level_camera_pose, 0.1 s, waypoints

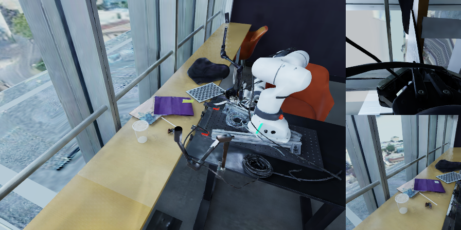R 423 929 1480, -94 5 33, 5 100 -2, 9. Camera 935, 0 62 78, 100 0 0
R606732620406505533505600498009

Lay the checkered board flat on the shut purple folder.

R606720620406507532507600498000
